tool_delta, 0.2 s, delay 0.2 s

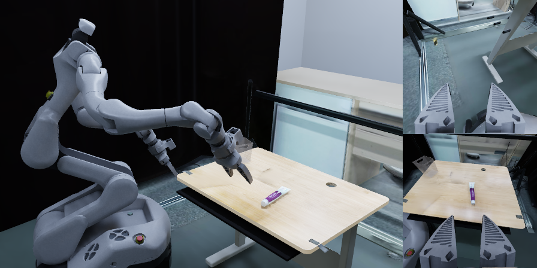R 153 704 1439, 39 81 44, 75 0 -66, 83. L -148 1029 2149, 49 86 15, 31 -1 -95, 119. Base. Camera 883, 0 34 94, 100 0 0

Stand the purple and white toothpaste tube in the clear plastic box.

R500500500500500500500 L500500500 B515488521
